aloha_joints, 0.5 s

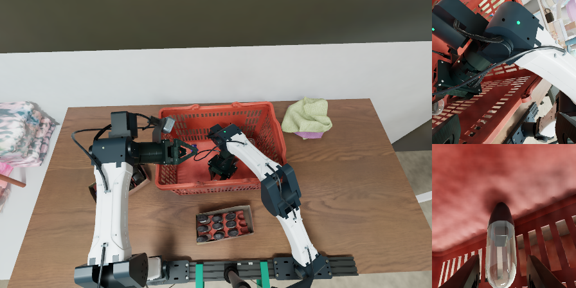R joints 33 139 122 -84 -26 68, 321 43 71, -39 28 -88, -61 -79 3, 36. L joints 3 90 99 -78 59 7, 322 130 343, 25 -84 -48, -36 -54 76, 72. Camera 46 59 916, 46 -2 -89, -3 -100 0
[0.059, 1.578, 1.727, -1.369, 1.036, 0.115, 0.79, 0.575, 2.431, 2.130, -1.466, -0.458, 1.184, 0.39]

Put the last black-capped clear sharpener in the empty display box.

[0.059, 1.579, 1.727, -1.370, 1.036, 0.115, 0.79, 0.575, 2.476, 2.113, -1.461, -0.542, 1.139, 0.40]
